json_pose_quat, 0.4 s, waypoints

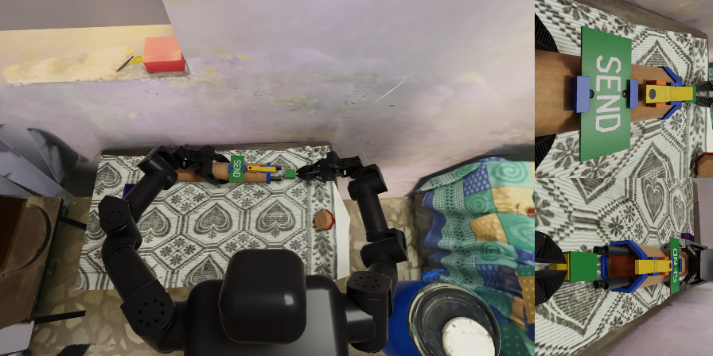R 501 -159 41, 6 88 -47, 100 -7 0, 7. L 522 138 37, -4 -71 -71, -100 6 0, 78. Camera 72 -13 1153, 35 -1 -94, -4 -100 -1
{"right": {"position": [0.501, -0.159, 0.041], "rotation": [0.352, -0.627, -0.584, -0.378], "gripper": 0.007}, "left": {"position": [0.522, 0.138, 0.037], "rotation": [0.279, 0.632, -0.673, 0.264], "gripper": 0.078}}

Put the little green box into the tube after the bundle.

{"right": {"position": [0.503, -0.147, 0.033], "rotation": [0.352, -0.626, -0.584, -0.378], "gripper": 0.000}, "left": {"gripper": 0.062}}
